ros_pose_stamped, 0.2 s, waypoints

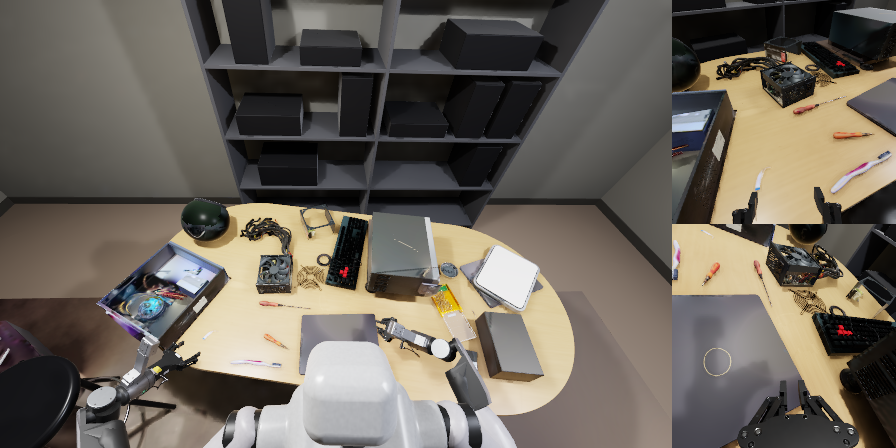R 355 -152 122, 54 69 -49, 84 -42 33, 13. L 268 527 148, 72 -41 -56, -51 -86 -2, 70. Camera -67 59 1172, 67 -5 -74, -3 -100 3
right_pose: {position: {x: 0.3548, y: -0.1521, z: 0.1223}, orientation: {x: -0.687, y: -0.522, z: -0.489, w: 0.129}}
right_gripper: {position: 0.0132}
left_pose: {position: {x: 0.2677, y: 0.5273, z: 0.1480}, orientation: {x: 0.852, y: -0.236, z: 0.453, w: 0.115}}
left_gripper: {position: 0.0704}

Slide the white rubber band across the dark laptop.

right_pose: {position: {x: 0.3557, y: -0.1406, z: 0.1199}, orientation: {x: -0.683, y: -0.543, z: -0.473, w: 0.121}}
right_gripper: {position: 0.0129}
